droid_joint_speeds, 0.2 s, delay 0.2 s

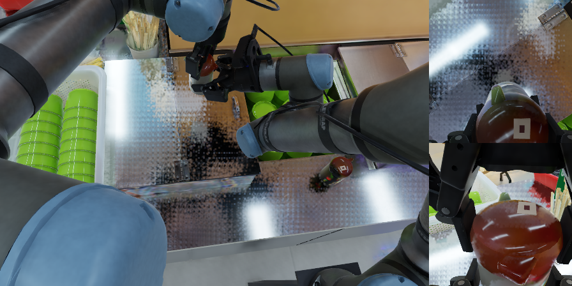R joints -68 -120 -122 27 128 -23, 568 -43 249, 38 81 -44, 91 -42 0, 65. L joints -112 -115 -79 -76 94 -78, 566 -48 295, 5 7 -100, 83 -56 0, 66. Camera 91 22 855, 42 -12 -90, -13 -99 7

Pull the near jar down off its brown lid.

[0.01, -0.02, 0.01, 0.01, -0.01, 0.01, 0.75, 0.02, 0.00, 0.01, -0.02, -0.06, -0.04, 0.02]
